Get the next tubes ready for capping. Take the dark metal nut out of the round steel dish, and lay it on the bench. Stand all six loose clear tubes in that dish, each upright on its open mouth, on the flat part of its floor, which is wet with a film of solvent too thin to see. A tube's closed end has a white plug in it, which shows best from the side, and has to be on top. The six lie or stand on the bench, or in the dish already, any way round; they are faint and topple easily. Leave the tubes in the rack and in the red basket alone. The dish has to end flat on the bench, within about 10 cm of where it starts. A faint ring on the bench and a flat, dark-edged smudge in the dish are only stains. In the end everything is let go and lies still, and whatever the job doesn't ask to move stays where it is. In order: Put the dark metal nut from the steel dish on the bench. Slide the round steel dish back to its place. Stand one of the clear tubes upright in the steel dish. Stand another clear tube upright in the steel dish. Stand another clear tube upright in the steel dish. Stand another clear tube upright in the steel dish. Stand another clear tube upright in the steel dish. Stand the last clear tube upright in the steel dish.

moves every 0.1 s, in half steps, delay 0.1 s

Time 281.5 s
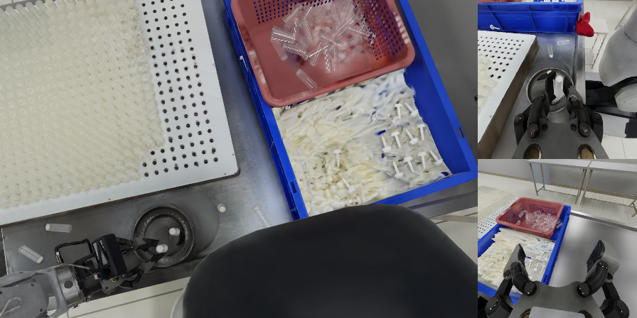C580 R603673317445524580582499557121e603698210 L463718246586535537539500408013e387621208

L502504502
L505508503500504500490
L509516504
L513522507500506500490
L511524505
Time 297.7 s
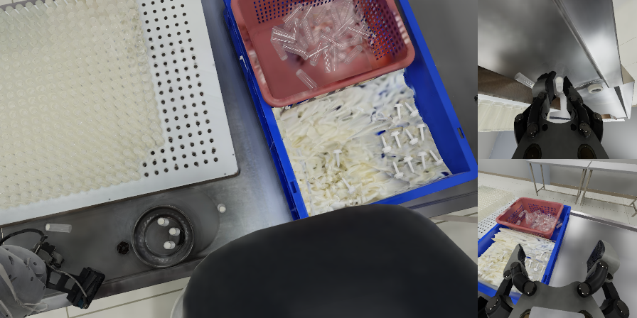C580 R603673317445524580582499557121e603698210 L403731238484599505458497409013e425590244

L600428537484440427490
L605430545496436419490
L604436540502434418490
L603460532511436418490
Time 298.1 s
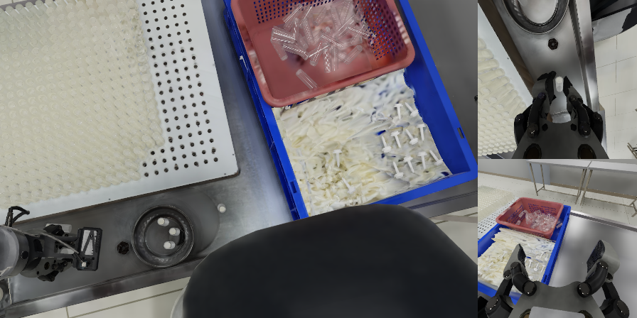C580 R603673317445524580582499557121e603698210 L426717243539592499500499400013e416583229

L605480532521436419490
L604512522526438422490
L600536519532440425490
L573534511523456446490
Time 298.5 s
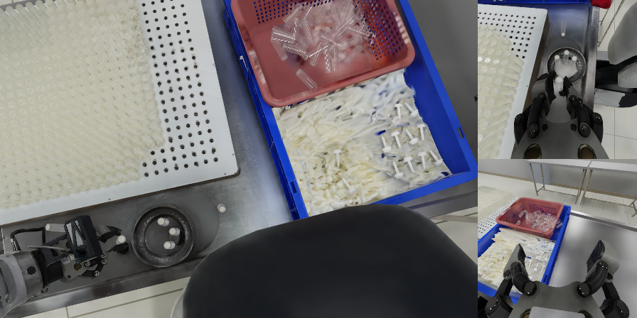C580 R603673317445524580582499557121e603698210 L448714251575553539544503410013e395600214

L546526504516470467490
L523512505510486484490
L507506497501496494490
hold
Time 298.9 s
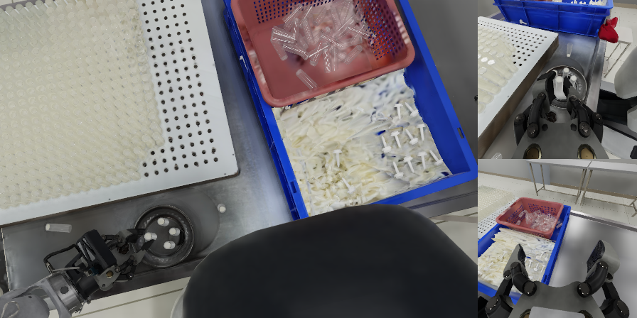C580 R603673317445524580582499557121e603698210 L457718252575532557560501420013e386622203

hold
hold
L502502502
L505506503
L511514507
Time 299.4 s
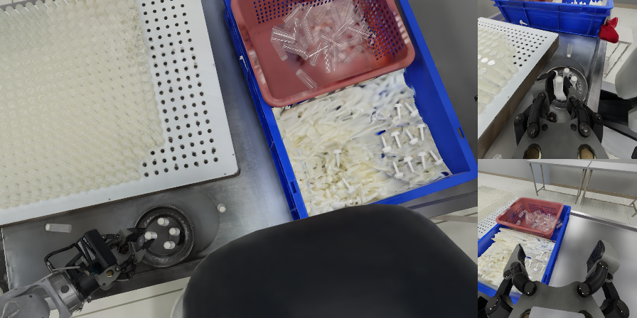C580 R603673317445524580582499557121e603698210 L457718252576532557560501420013e386623204

L512522511
L510524509
L507522504
L504514501
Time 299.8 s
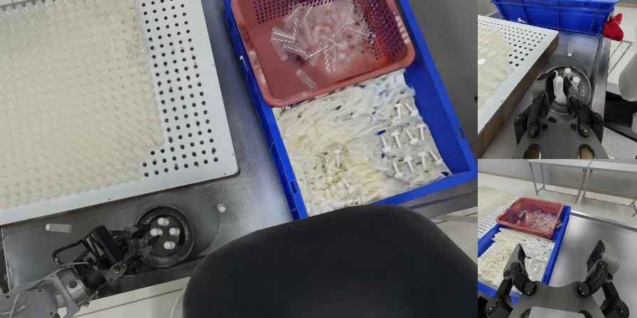C580 R603673317445524580582499557121e603698210 L459722254575532557560501420013e386627207

L502508500
L502504502
hold
hold
